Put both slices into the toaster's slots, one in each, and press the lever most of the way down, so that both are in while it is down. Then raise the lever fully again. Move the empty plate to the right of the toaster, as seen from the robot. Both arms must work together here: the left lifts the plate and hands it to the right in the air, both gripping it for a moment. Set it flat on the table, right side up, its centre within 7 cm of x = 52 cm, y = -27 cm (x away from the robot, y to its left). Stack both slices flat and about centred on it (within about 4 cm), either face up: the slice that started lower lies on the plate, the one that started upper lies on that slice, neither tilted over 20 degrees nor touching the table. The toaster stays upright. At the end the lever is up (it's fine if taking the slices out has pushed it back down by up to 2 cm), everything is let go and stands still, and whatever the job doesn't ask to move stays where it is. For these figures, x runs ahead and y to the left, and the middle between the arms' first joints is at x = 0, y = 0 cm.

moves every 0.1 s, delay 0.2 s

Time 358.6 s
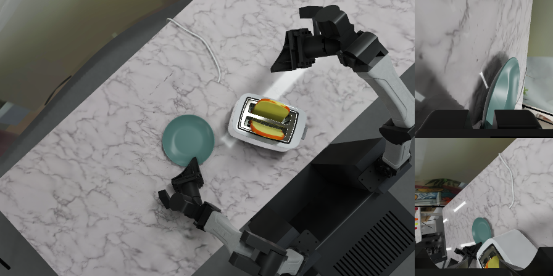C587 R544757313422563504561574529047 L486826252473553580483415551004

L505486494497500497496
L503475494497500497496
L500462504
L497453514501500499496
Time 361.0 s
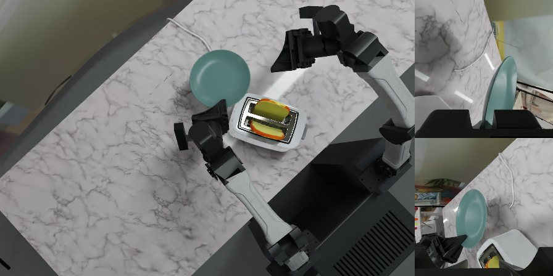C587 R544757313422563504561574529047 L510775296493560579490420560004

L504488513505504503496
L504489512505504502496
L504488513505504502496
L505486513505504503496
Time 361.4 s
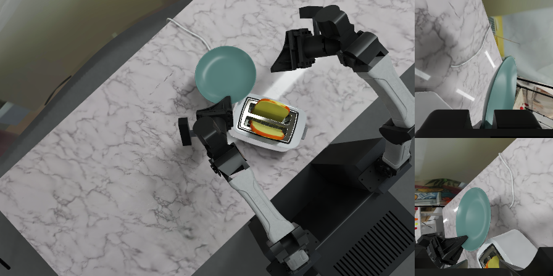C587 R544757313422563504561574529047 L513773298494561579492421560004

L504487511505503503496
L502489510505503502496
L499490509505502502496
L497490508506502502496
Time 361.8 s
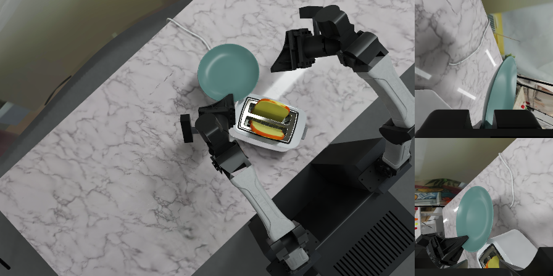C587 R544757313422563504561574529047 L515773299495561579493421561004

L497490508506502502496
L497490508506502502496
L497490508506502502496
L498490508506502502496
